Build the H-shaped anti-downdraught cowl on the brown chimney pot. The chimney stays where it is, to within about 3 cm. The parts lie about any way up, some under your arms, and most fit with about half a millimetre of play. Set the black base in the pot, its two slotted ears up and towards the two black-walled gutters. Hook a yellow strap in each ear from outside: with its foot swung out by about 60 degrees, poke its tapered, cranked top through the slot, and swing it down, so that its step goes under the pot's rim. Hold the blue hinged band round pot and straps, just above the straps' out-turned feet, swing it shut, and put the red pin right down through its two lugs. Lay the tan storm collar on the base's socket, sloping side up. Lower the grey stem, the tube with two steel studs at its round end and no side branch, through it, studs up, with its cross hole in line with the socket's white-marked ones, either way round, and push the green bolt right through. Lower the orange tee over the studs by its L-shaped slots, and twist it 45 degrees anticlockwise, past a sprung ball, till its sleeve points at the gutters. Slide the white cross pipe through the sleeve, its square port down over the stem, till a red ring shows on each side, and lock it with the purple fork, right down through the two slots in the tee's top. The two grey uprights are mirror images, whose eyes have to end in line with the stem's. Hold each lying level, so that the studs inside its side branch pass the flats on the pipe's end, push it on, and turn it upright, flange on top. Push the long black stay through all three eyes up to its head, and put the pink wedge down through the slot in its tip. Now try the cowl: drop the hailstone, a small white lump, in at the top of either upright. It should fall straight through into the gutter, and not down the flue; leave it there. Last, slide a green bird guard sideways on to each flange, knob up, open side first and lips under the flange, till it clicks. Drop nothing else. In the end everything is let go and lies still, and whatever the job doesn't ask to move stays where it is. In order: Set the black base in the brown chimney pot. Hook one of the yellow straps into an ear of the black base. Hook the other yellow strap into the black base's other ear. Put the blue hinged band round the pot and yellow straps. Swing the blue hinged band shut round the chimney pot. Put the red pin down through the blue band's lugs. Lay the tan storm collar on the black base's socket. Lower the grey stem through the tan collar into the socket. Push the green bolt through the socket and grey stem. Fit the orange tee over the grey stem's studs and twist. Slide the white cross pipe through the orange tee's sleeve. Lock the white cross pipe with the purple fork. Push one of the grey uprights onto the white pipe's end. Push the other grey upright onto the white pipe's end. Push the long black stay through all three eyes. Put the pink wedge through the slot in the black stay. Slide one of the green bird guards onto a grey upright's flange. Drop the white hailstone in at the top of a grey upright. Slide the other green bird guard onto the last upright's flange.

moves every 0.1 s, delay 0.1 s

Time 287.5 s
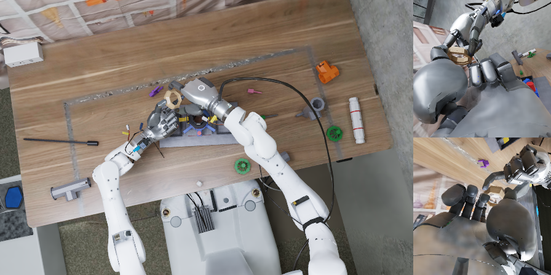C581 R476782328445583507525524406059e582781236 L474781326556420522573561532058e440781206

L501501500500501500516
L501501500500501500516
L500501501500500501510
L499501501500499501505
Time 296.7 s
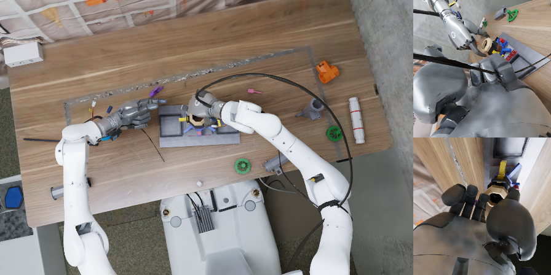C581 R495807321508599510573501432076e592763253 L463781321598486485519590539077e417757214

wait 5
R499488499
R498476498
R498461497
R500455496501500502500
R514470492500500505500
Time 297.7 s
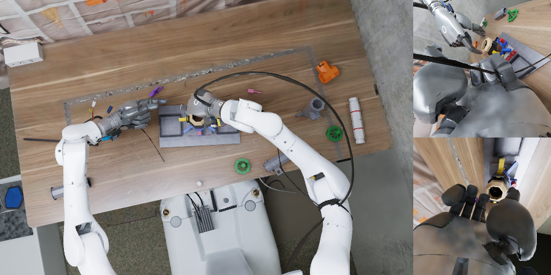C581 R495798319509599509573500432076e593761254 L463781321598486485519590539077e417757214

R529488489498501507500
R538503487496503507500e544502479
R537506486497503506483e544501476
R539508487498503505483
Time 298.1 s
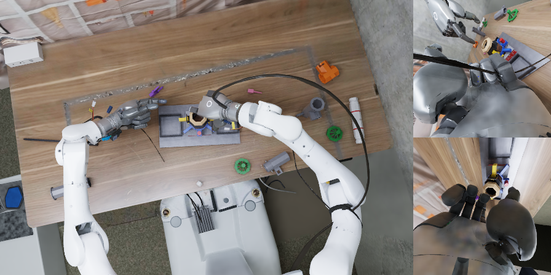C581 R504792315499600506572505431072e604761249 L463781321598486485519590539077e417757214

R537509485498503505493
R537511485498504504500
R537513485498504504500
R536514485498504503500
